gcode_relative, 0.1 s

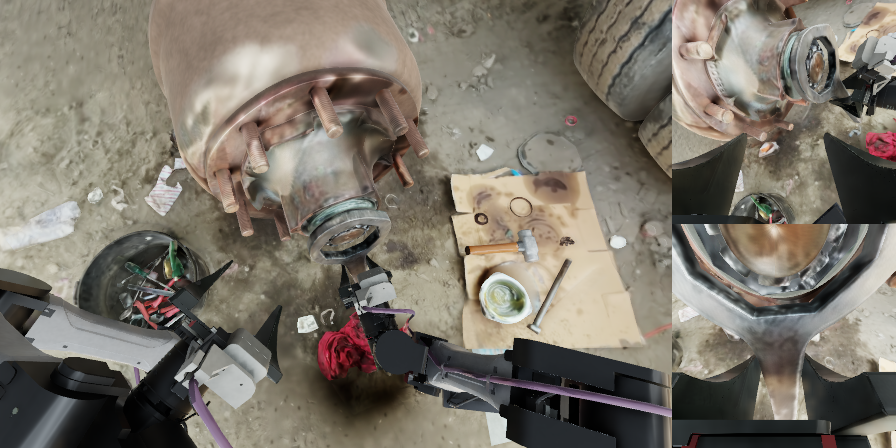R 199 4 443, 91 41 -1, 41 -91 5, 41. L 103 132 633, 84 -48 -25, -54 -70 -47, 87. Camera 58 -1 1042, 33 7 -94, 9 -99 -4

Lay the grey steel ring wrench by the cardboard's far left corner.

T1 G91 G1 X-11.5 Y-5.6 Z-5.1 A-1.0 B0.6 C0.1 S0.0
T2 G91 G1 X0.0 Y0.0 Z0.0 A0.0 B0.0 C0.0 S86.7
